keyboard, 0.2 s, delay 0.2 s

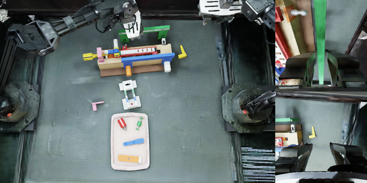R 269 759 453, -7 99 11, 99 6 9, 36. L 24 892 486, 26 96 3, -11 0 99, 12. Camera 993, 1 97 25, 100 -1 0

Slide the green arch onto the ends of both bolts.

L> d1 w1 x12
